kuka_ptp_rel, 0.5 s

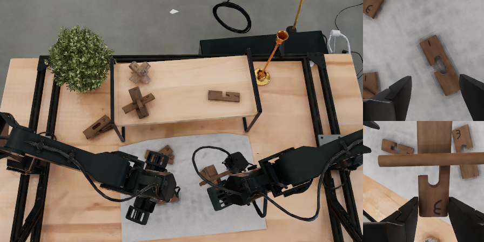R joints 20 91 67 -38 5 86, -109 -93 135, -6 46 -89, 36 -82 -44, 28. L joints -14 101 69 -37 -3 7, -94 78 77, -4 -34 -94, -94 34 -9, 45. Camera -201 26 926, 35 -2 -94, -2 -100 1

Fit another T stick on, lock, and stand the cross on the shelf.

R: PTP_REL {A1 2.84, A2 -1.73, A3 -3.23, A4 3.38, A5 4.71, A6 9.21}
R: GRIP(0.0)
L: PTP_REL {A1 -0.48, A2 5.78, A3 7.16, A4 -8.56, A5 0.85, A6 -9.72}
L: GRIP(46.2)
